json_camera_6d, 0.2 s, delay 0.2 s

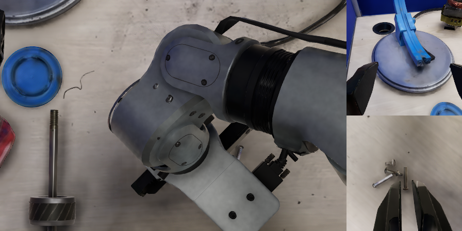R 39 57 667, 31 31 90, -72 69 1, 10. L -196 -93 616, 27 -90 35, 96 26 -7, 82. Camera 694, -4 -5 -100
{"right": {"position": [0.039, 0.057, 0.667], "rotation": [0.621, 0.650, -0.439, -0.721, 0.693, 0.007], "gripper": 0.010}, "left": {"position": [-0.196, -0.093, 0.616], "rotation": [0.024, -0.354, -0.935, 0.963, 0.260, -0.074], "gripper": 0.082}}

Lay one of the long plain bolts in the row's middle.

{"right": {"position": [0.041, 0.059, 0.675], "rotation": [0.636, 0.636, -0.437, -0.705, 0.709, 0.005], "gripper": 0.010}, "left": {"position": [-0.195, -0.093, 0.616], "rotation": [0.024, -0.354, -0.935, 0.962, 0.261, -0.074], "gripper": 0.082}}
